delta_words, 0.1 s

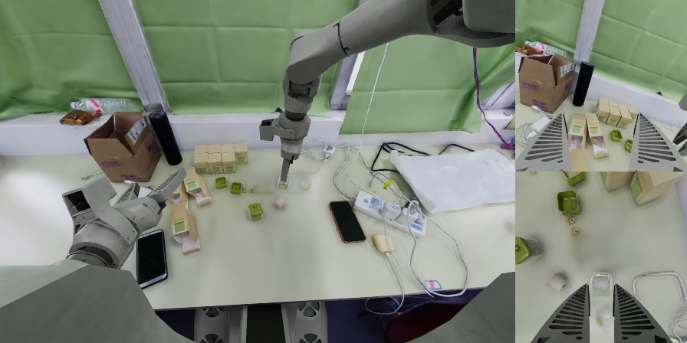R 103 550 492, 0 100 1, 26 -1 97, 41. L -241 398 333, -1 36 93, 95 -30 13, 119. Base. Head 0 48. Camera 619, 1 74 67, 100 -1 0

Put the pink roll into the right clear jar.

R left 10 up 17 near 11 cw 5 tipleft 1 open 5 L right 0 close 1 B500500500
